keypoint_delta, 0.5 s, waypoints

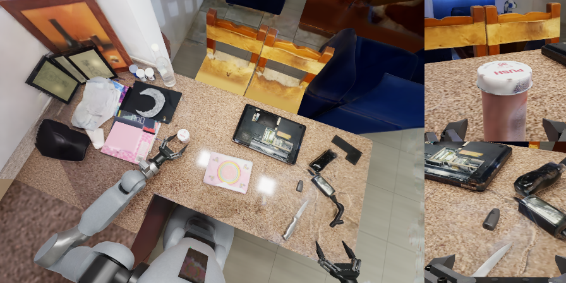R 457 762 -212, -1 59 81, 100 2 -1, 102. L -158 868 223, 64 27 72, 74 1 -67, 79. Camera 916, 0 97 24, 100 0 0

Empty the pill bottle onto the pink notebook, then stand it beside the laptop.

L518509522470501526532502471
